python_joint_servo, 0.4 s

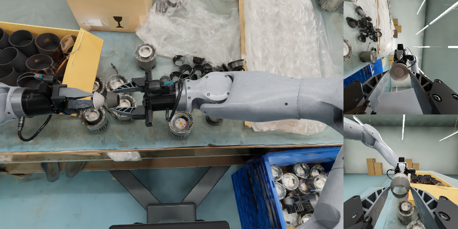R joints 0 -54 -32 -101 82 -29 22, 352 131 233, 0 100 -4, 100 0 0, 44. L joints 161 27 -114 -83 -119 44 -84, 351 188 234, 0 -100 0, 0 0 100, 44. Camera 101 -1 777, 36 -1 -93, -4 -100 0
right.servo_j([-0.004, -0.941, -0.565, -1.771, 1.433, -0.514, 0.391])
right.gripper.move(0.044)
left.servo_j([2.803, 0.470, -1.997, -1.454, -2.072, 0.765, -1.461])
left.gripper.move(0.044)

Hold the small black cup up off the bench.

right.servo_j([-0.039, -0.961, -0.553, -1.744, 1.435, -0.558, 0.394])
right.gripper.move(0.041)
left.gripper.move(0.000)
